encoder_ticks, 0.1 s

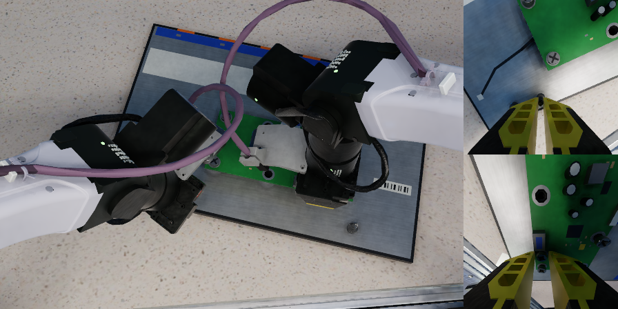R joints 43 99 61 -56 2 -27, 198 -119 44, -3 -8 -100, 95 -30 0, 20. L joints -46 90 45 -26 -3 -7, 208 72 33, 24 -22 -94, -67 -74 0, 6. Camera -19 31 711, 37 -5 -93, -8 -100 2
2533,3170,2743,1406,2074,1737,20,1522,3072,2558,1755,2018,1966,6

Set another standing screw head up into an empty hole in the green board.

2511,3142,2769,1358,2037,1735,28,1541,3050,2559,1744,2051,1964,0
